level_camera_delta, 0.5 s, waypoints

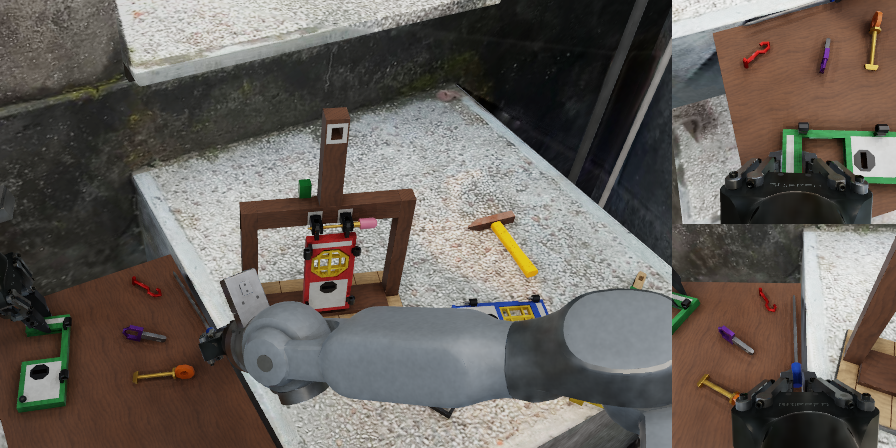R -121 848 636, -37 72 59, 85 0 53, 11. L -365 853 651, 35 93 8, 21 1 -98, 23. Camera 869, 5 69 72, 100 -7 0

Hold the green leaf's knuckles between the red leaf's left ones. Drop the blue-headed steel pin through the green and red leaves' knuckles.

R523422503542449490489 L499500500500500500477
